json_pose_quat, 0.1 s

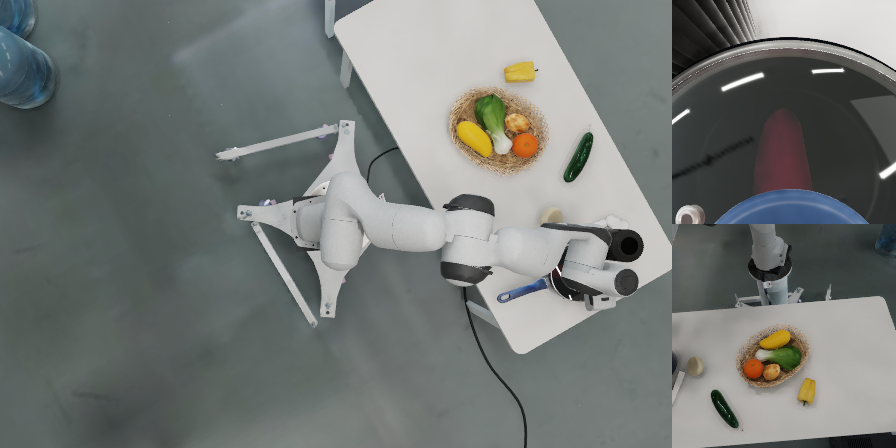R 702 -203 121, 1 -1 -100, 5 -100 1, 58. Camera -52 -3 2008, 2 0 -100, 100 -7 2
{"arm": {"position": [0.702, -0.203, 0.121], "rotation": [0.004, 1.000, 0.024, 0.003], "gripper": 0.058}}

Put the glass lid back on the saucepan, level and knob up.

{"arm": {"gripper": 0.052}}
